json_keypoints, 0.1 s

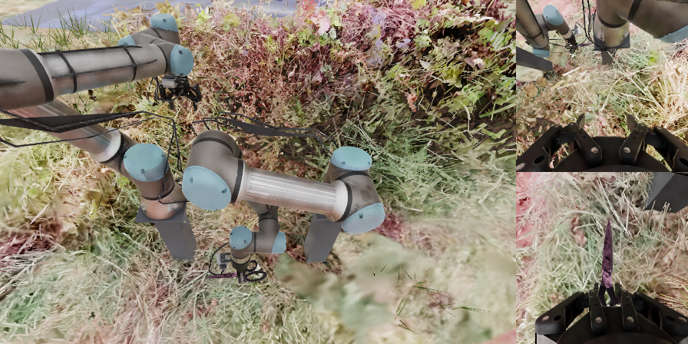R -132 43 342, -2 3 -100, 99 12 -2, 39. L 311 254 860, 1 0 -100, 9 100 0, 87. Camera -554 -6 1437, 68 -3 -74, -2 -100 1
{"right": {"points": [-129.2, 39.2, 462.0, -160.6, 39.2, 342.5, -102.5, 46.0, 341.6]}, "left": {"points": [310.0, 254.7, 979.9, 315.4, 307.7, 859.8, 305.7, 201.1, 860.1]}}

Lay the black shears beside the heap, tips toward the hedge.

{"right": {"points": [-97.8, 65.7, 454.6, -106.6, 74.2, 334.8, -87.2, 69.6, 334.7]}, "left": {"points": [309.8, 254.5, 979.9, 315.4, 307.3, 859.8, 305.7, 201.1, 860.0]}}
